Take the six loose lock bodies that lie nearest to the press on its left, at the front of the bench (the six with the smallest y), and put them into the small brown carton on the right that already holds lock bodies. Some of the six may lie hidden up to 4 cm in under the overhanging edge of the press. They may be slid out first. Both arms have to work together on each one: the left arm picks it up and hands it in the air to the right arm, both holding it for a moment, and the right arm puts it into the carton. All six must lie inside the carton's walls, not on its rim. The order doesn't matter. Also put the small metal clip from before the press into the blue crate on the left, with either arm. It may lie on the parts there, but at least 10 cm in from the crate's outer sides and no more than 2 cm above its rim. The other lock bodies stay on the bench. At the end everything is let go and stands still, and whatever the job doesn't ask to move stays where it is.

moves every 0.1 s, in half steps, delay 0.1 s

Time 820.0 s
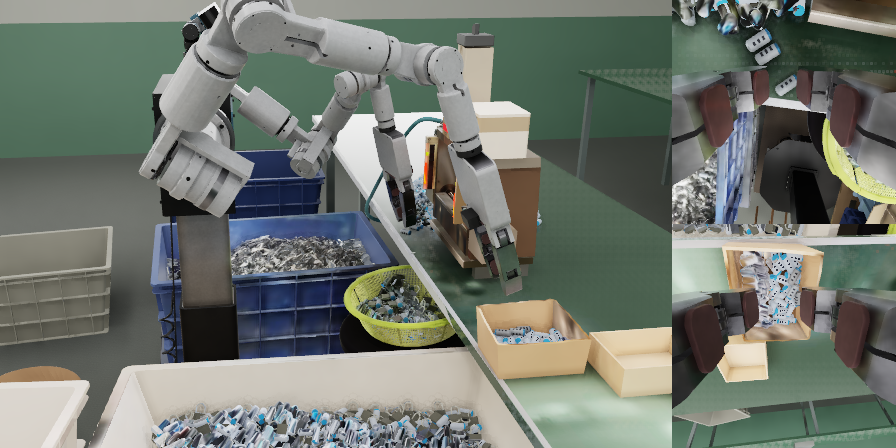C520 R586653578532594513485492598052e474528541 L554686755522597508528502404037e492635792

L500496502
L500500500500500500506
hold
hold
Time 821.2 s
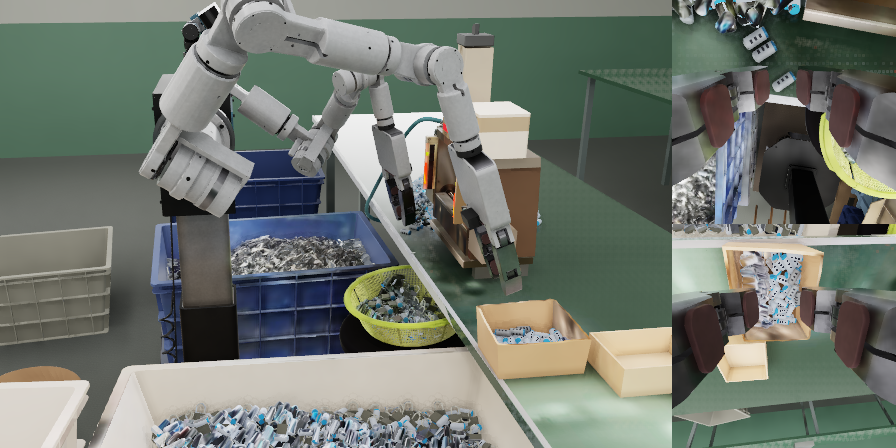C520 R586653578532594513485492598053e474528541 L554685754522597508528501404040e492634793

hold
L500500500500500500507
hold
hold
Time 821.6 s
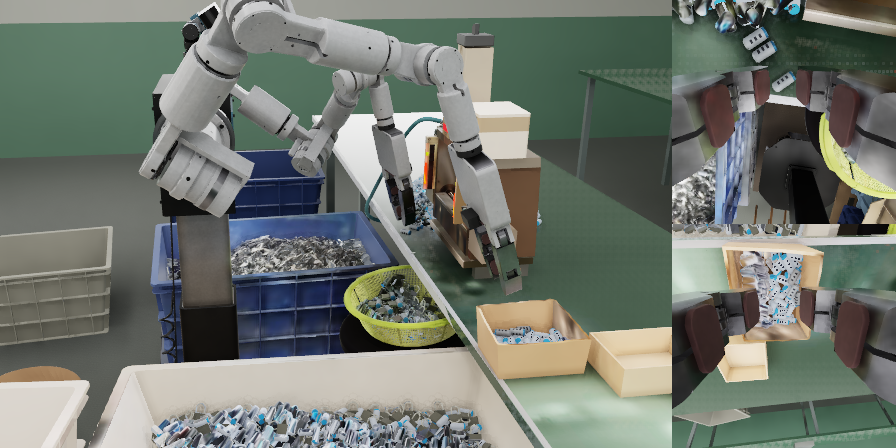C520 R586653578532594513485492598052e474528541 L554685754522597508528501404038e492634793

hold
L500500500500500500508
hold
hold
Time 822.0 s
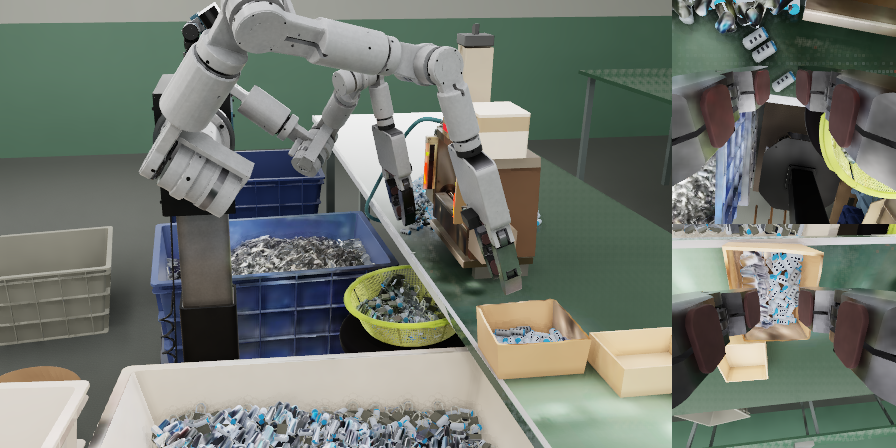C520 R586653578532594513485492598052e474528541 L554685754522597508528501404037e492634793

hold
L500500500500500500507
hold
hold
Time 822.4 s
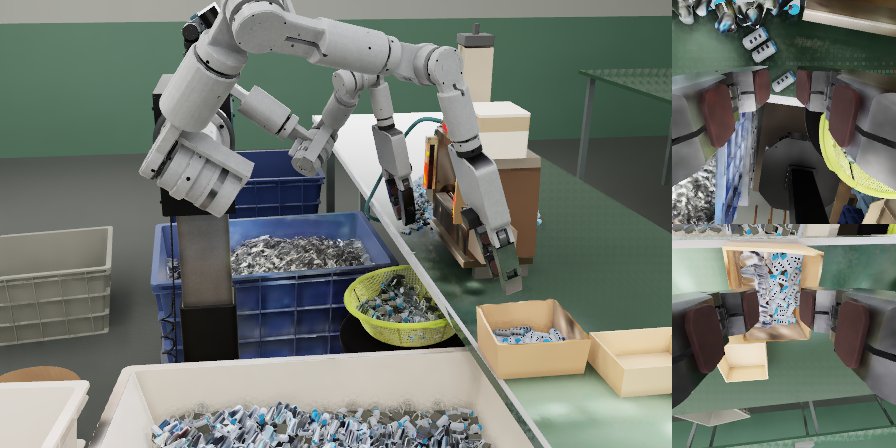C520 R586653578532594513485492598053e474528541 L554685754522597508528501404036e492634793

hold
L500500500500500500505
hold
hold
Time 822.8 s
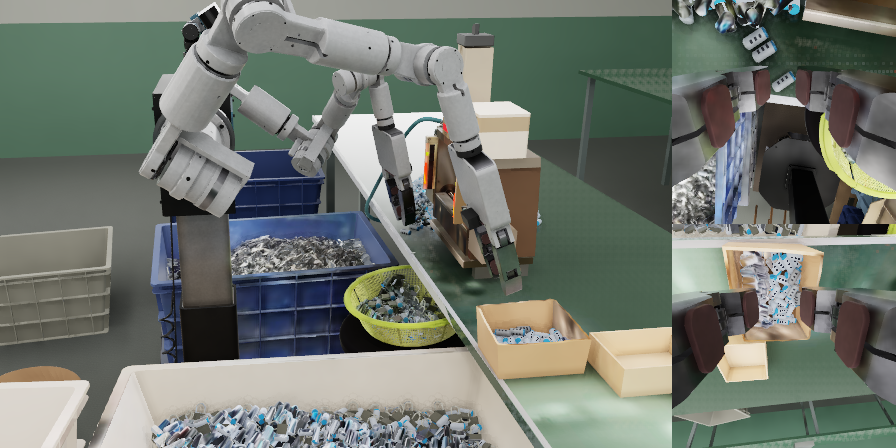C520 R586653578532594513485492598052e474528541 L554685754522597508528501404035e492634793

L500500500500500500505
L500500500500500500505
hold
hold
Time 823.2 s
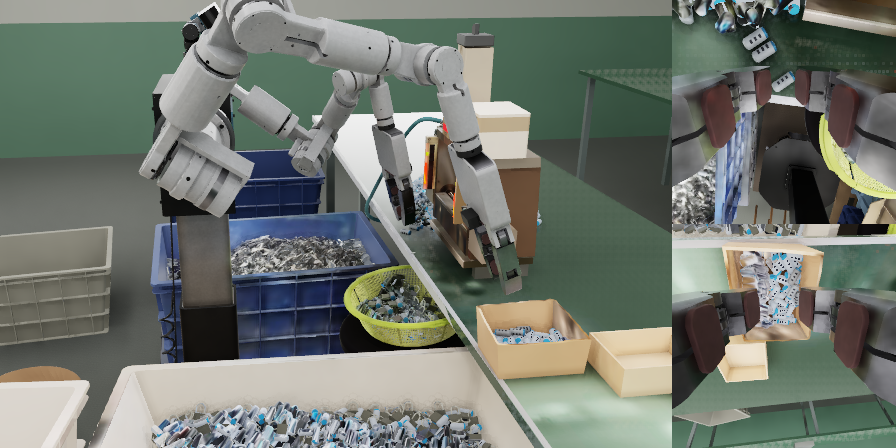C520 R586653578532594513485492598051e474528541 L554685754522597508528501404034e492634793

L500500500500500500507
hold
hold
hold
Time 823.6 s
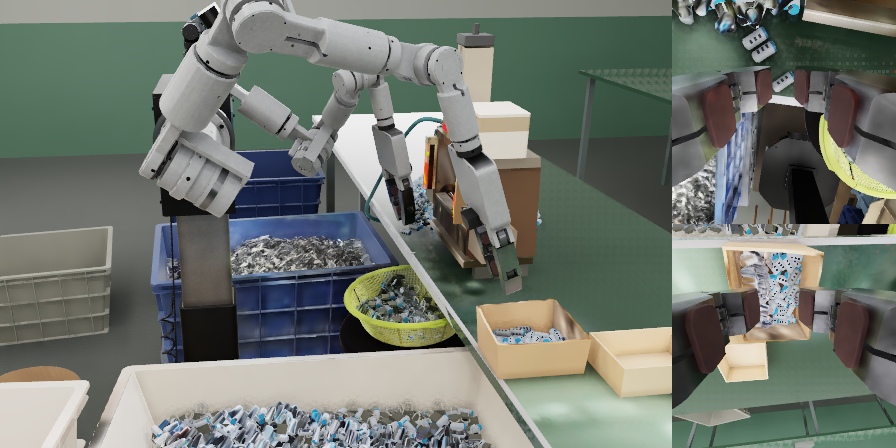C520 R586653578532594513485492598052e474528541 L554685754522597508528501404033e492634793

L500500500500500500508
hold
hold
hold
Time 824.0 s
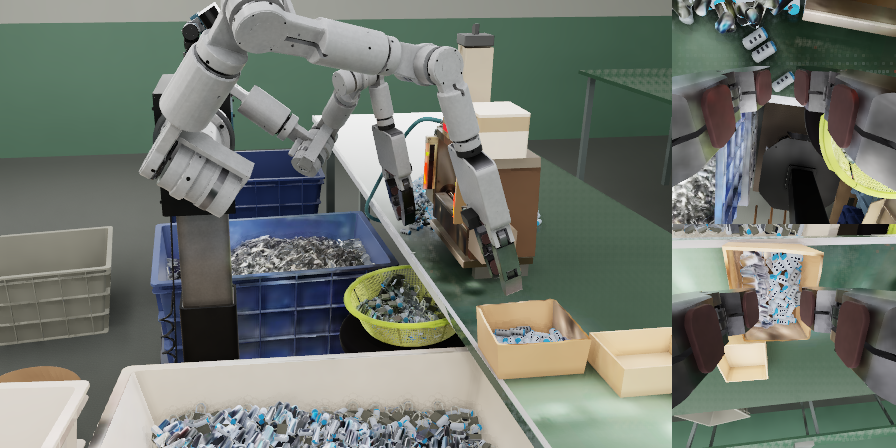C520 R586653578532594513485492598053e474528541 L554685754522597508528501404034e492634793

L500500500500500500506
hold
hold
hold
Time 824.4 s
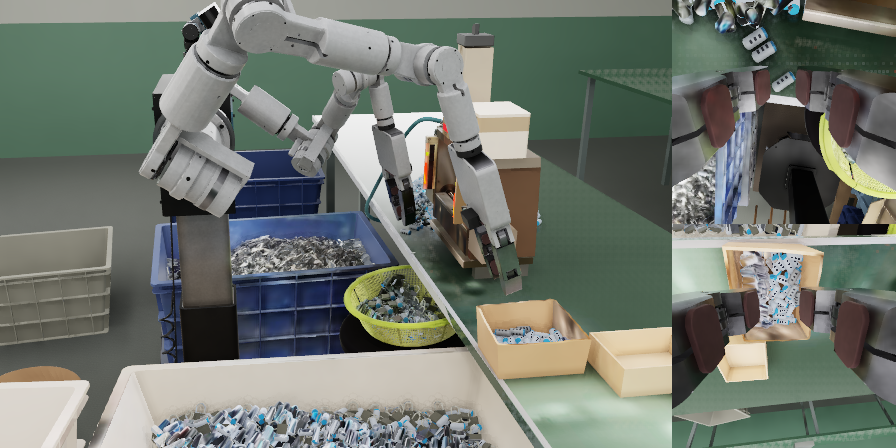C520 R586653578532594513485492598051e474528541 L554685754522597508528501404036e492634793

L500500500500500500505
L500500500500500500506
hold
hold
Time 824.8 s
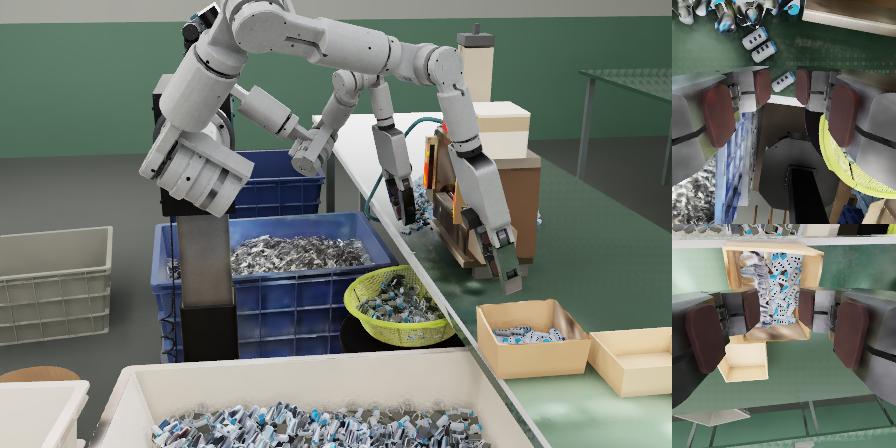C520 R586653578532594513485492598052e474528541 L554685754522597508528501404035e492634793

L500500500500500500506
hold
L500500500500502500500e498504502
L500500498500508500500e498506502
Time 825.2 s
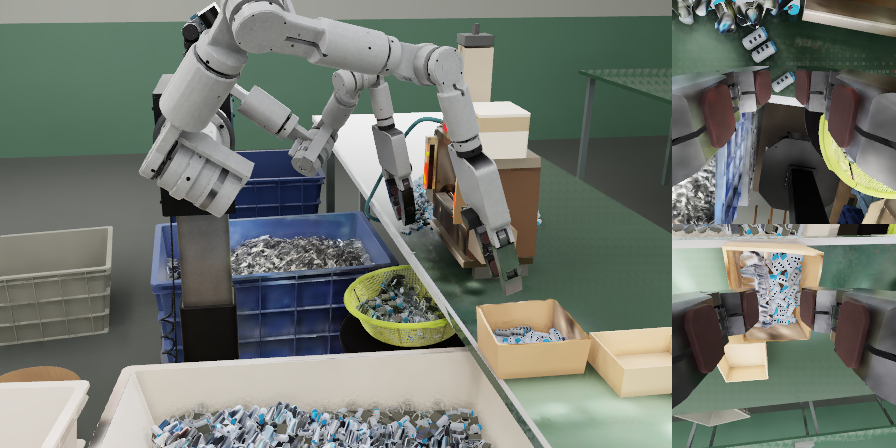C520 R586653578532594513485492598053e474528541 L554685754522597508528501404034e492634793

L503502496498516502507e496508501
L503504494498524502500e496510501
L503502494500530502500e494512501
L505502495500534502500e494512499
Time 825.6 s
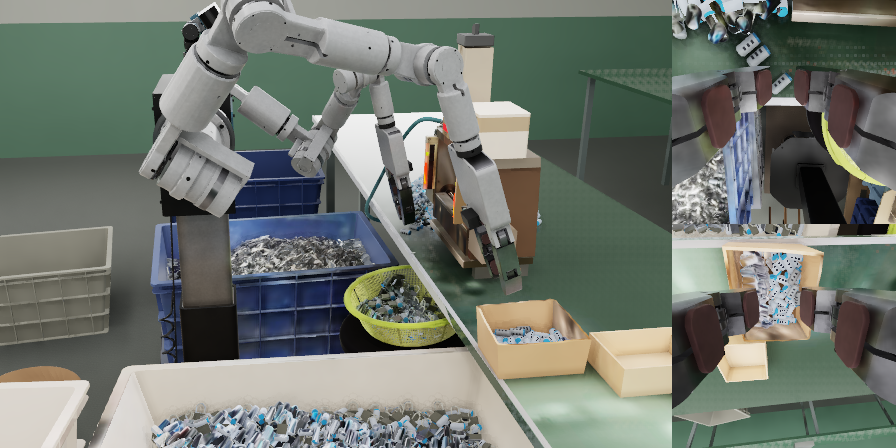C520 R586653578532594513485492598052e474528541 L555684754522597504513501401034e492635793

L507504493498536500507e492516499
L505506493498538500500e492516501
L505506493498538500500e492516499
L507504495498538498500e492514499
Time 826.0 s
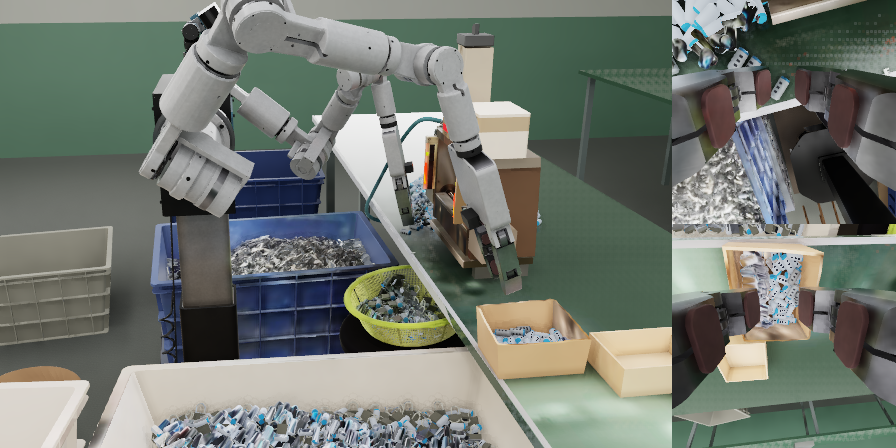C520 R586653578532594513485492598052e474528541 L556685753522597497485501401034e490638793

L507504497498536498507e492514499
L504504499500534498500e494512499
L504504499500530498500e494512499
L504504499498524498500e494512499
